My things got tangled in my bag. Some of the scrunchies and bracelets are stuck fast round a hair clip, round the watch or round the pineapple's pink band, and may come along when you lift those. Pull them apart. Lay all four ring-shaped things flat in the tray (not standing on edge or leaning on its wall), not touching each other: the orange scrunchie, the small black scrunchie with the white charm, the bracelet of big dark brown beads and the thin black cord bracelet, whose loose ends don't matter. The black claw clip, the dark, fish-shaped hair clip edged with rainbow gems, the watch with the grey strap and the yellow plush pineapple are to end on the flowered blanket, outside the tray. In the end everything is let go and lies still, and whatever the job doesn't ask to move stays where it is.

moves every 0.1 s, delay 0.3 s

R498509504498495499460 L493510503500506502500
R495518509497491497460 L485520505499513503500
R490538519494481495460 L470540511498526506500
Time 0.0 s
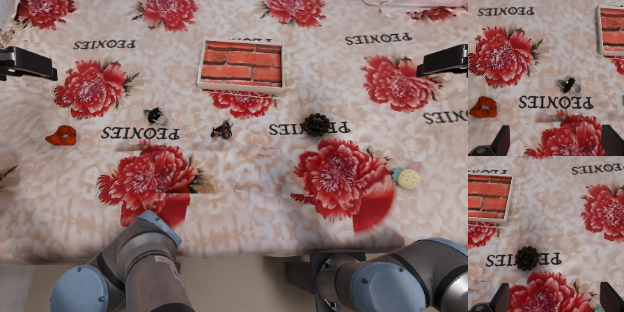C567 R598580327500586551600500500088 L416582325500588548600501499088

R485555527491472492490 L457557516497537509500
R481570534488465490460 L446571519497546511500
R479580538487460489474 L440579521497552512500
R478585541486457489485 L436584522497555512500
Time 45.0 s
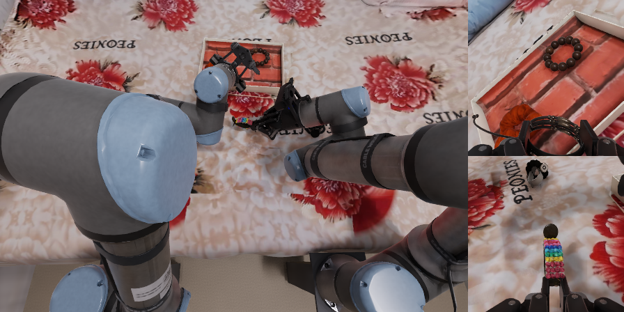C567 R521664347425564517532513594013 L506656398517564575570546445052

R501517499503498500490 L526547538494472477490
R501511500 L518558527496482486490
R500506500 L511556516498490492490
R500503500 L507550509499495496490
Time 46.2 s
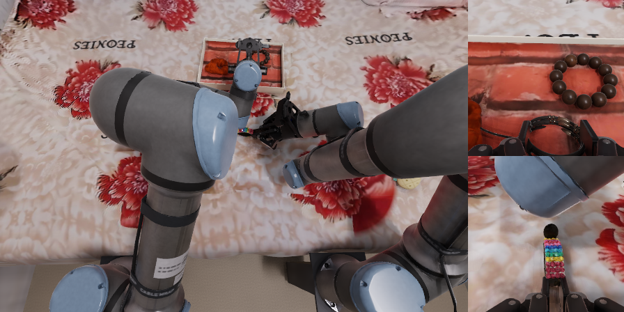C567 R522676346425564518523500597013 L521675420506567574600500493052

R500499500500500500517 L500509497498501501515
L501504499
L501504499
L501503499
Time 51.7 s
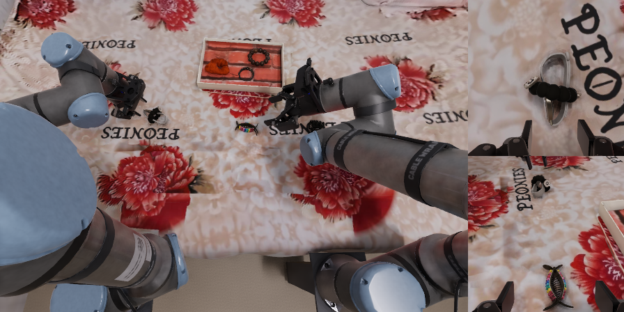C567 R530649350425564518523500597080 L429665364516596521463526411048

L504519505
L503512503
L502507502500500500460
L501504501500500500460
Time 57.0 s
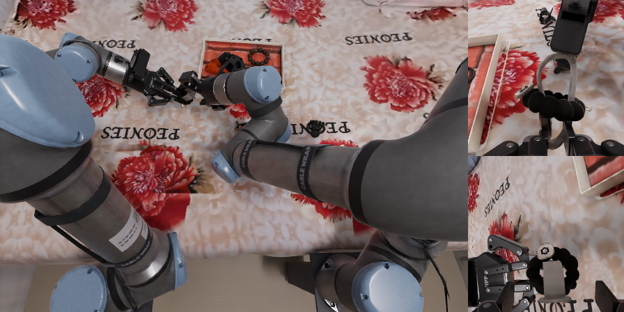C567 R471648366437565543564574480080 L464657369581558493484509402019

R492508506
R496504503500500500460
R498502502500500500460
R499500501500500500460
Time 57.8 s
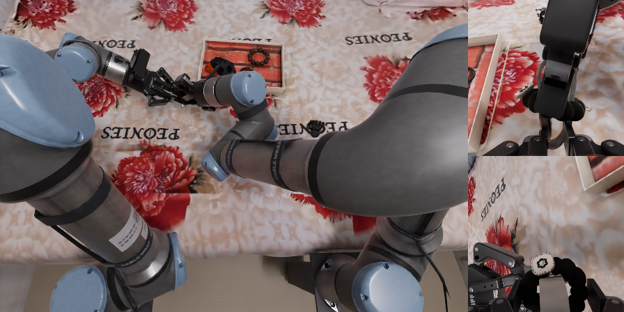C567 R465654370438565544562575478066 L464657369581558493484509402019

R500500500500500500460
R500500500500500500460
hold
hold
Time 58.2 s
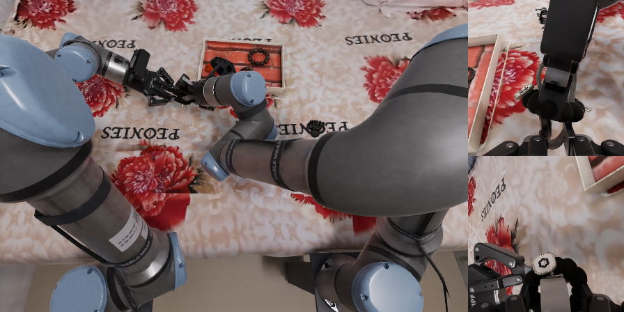C567 R465654370438565544562575478049 L464657368581558492484509402019

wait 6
R502499499 L499501500
R503497499 L498502500
R507494498 L495504501
R510491497 L493506502
R513488495 L491508503
R514486493 L490510505
R515483492 L489511506
R516482492 L488512507
R523478491500500499490 L485516508501499502490
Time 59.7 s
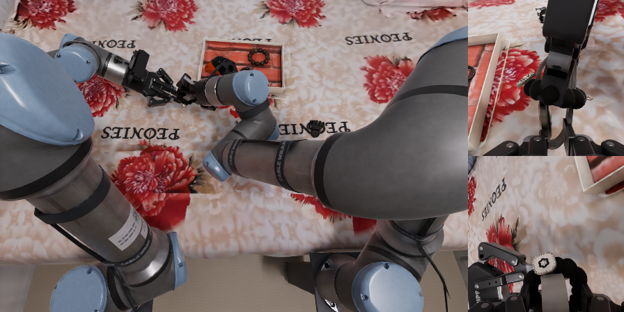C567 R467652369438565544563575478049 L463658369581558493484509402019

R529474490500499498490 L483519508502499504490
R547482507499489489490 L483520506507499512490
R562492524498480481490 L484520503511498519490
R576502541497471473490 L486519500515498525490
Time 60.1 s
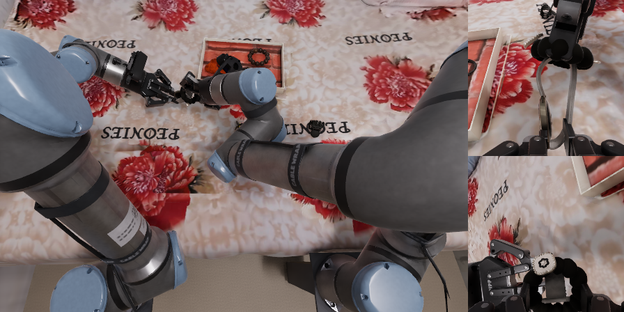C567 R470648367438565544563575478049 L461661370581558493484510402019

R585508553496466468490 L488515498518498529490
R591511560495463465490 L489514497519498532490
R595513563495461463490 L490512497520497533490
R597515564494460462490 L490512497520497533490
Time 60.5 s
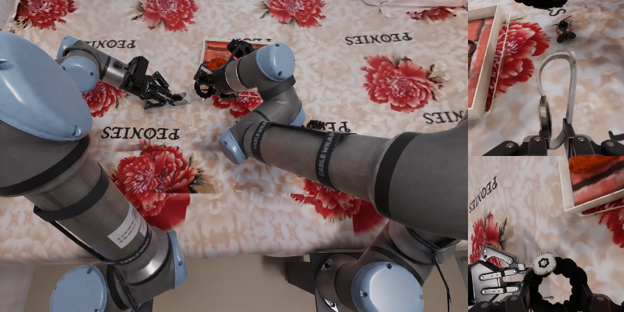C567 R484646372443574535575564487049 L457666371573569499484515402019

R598515564494459462490 L491511497520497533490
R598517564494460462490 L491511497520497532490
R597518563494460462490 L491511496520497532490
R584530555495466468490 L492512497517497527490
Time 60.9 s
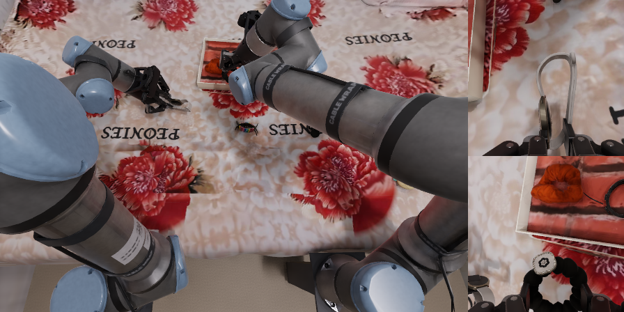C567 R505650388461591516592538512049 L454669370551585512480526406019

R572541547495472473490 L493513497514498522490
R553555534497481482490 L495513498509498515490
R537565524498489489490 L497514499506499509490
R524564515499494494490 L499512499503499505490
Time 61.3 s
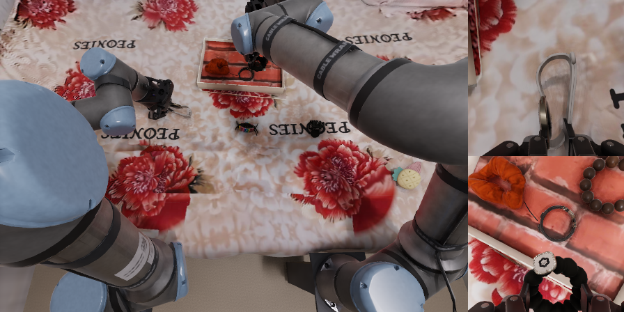C567 R528655403487599504591510541048 L452673369528592527474534410019

R516559510500497497490 L500509499501500503490
R510548505 L500506499
R506539503 L500503500
R504526501 L500502500
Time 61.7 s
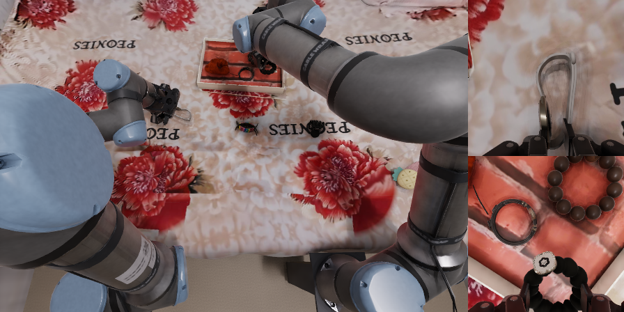C567 R538667409499600501586501551048 L451675369519592533471537412019

R502516500
R502509500500500500522 L500501500500500500531
R501505500500500500522 L500501500500500500531
R501503500499500500522 L500501500500500500531
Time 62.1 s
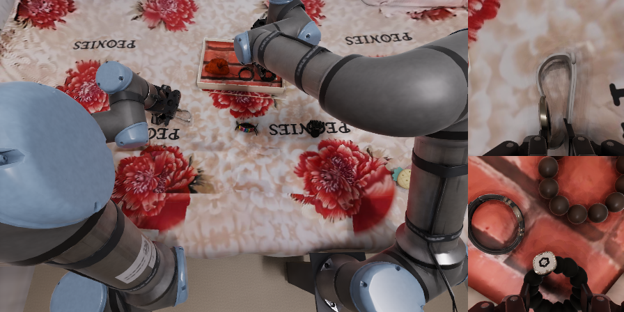C567 R540679411500600501585500553048 L451677369518593533471537412019

R501502500499500500522 L500501500500500500531
R501501500500500500518 L500501500500500500528
L500501500500500500511
hold
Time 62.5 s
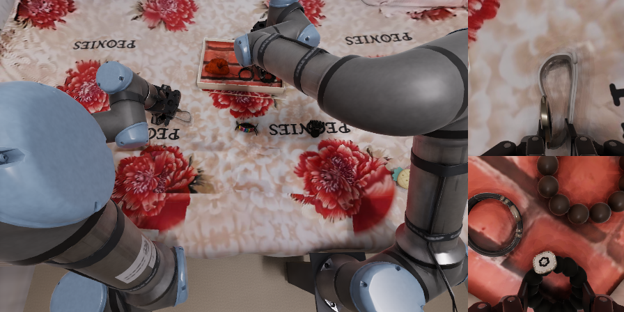C567 R540680411500600501585500553052 L451677369518593533471537412022

hold
hold
hold
hold
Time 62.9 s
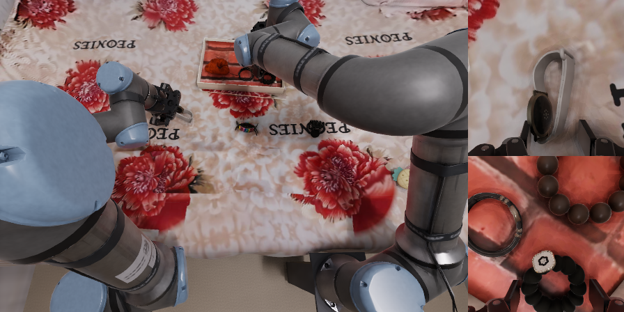C567 R540680411500600501585500553070 L451677369518593533471537412050

hold
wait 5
R500487500 L498488496500500500520
R500473500 L496476492500500500520
R500446499 L492461487500500500520
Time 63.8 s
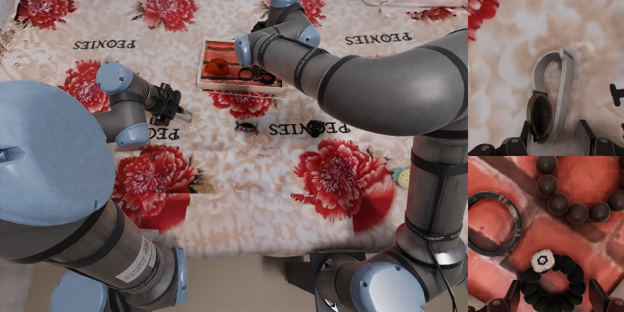C567 R540680411500600501585500553070 L451677369518593533471537412050

R500422498 L488451483500499500520
R502406491 L479437480500499500511
R503396485 L470426478
R504402480 L466424479
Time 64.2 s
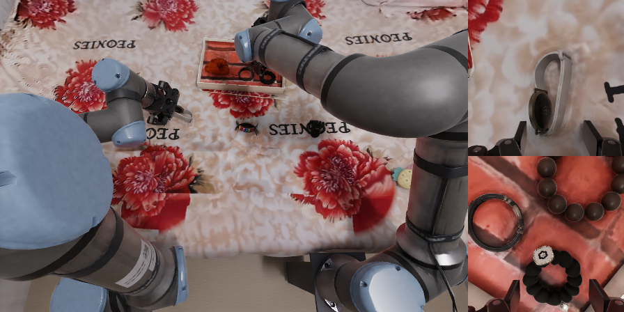C567 R540674410500600501585500553070 L451672367518593533471537412064

R504410477 L464424481
R503430480 L470438484
R502447483 L476451488
R501466489 L484468492
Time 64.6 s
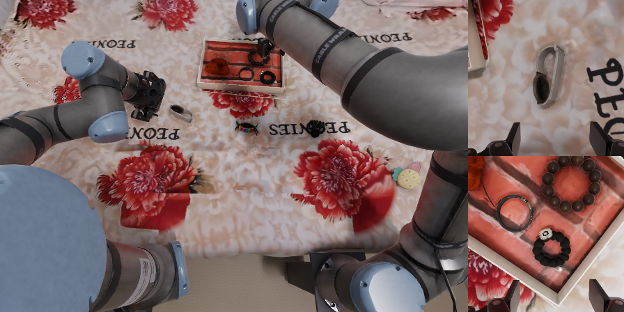C567 R541651408500600501585500553070 L445656363517593533471537412070

R500480493 L490480496
R500489496 L494489498
R499494498 L496494499
R499497499 L498497500
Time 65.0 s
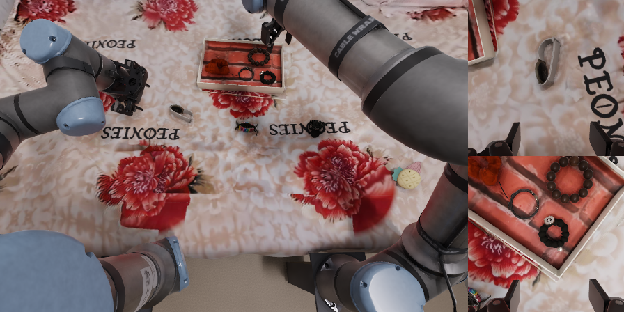C567 R542637404500600501585500553070 L439644359517593533471537412070

L498498501
L499498501
L499498501
hold
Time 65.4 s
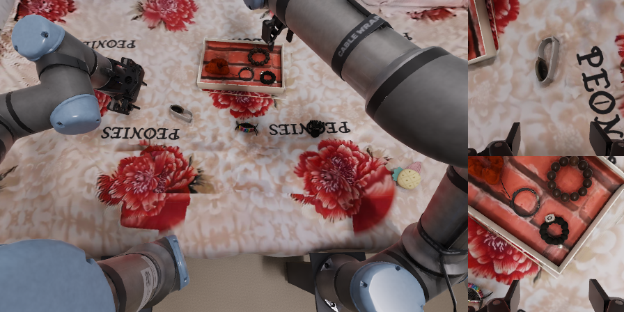C567 R542635403500600501585500553070 L438642359517593533471537412070

hold
hold
hold
hold
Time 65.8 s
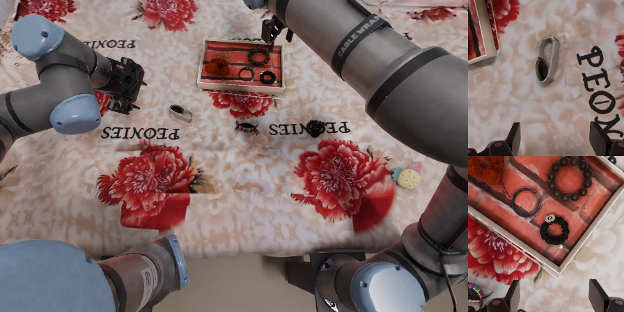C567 R542635403500600501585500553070 L438642359517593533471537412070

hold
hold
hold
hold
